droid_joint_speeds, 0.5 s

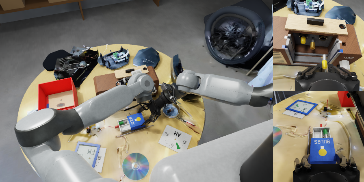R joints -19 50 -36 83 23 -18 -50, 458 14 26, 1 71 -71, 100 -1 0, 68. L joints -8 -63 62 -94 -121 12 -60, 562 -29 110, 55 -20 -81, -9 -98 19, 14. Camera -6 195 891, 58 -20 -79, -33 -94 0

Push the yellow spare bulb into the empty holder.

[0.00, 0.00, 0.00, 0.00, 0.00, 0.00, 0.00, 0.32, -0.07, -0.15, 0.02, 0.26, -0.01, 0.13, 0.01, 0.92]
